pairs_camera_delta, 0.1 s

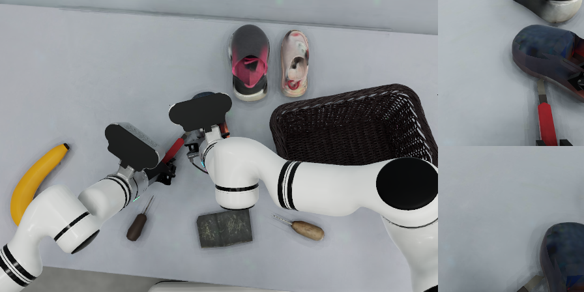R -29 -13 864, -16 -17 97, 96 -26 11, 13. L -111 29 871, 29 -23 93, 82 56 -11, 18. Camera 879, -3 -26 -97

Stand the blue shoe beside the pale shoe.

R: position x=+0 y=+0 z=+0 grip=-13 | L: position x=+6 y=+15 z=-4 rotation rx=-0.1 ry=+0.3 rz=+0.8 grip=-18
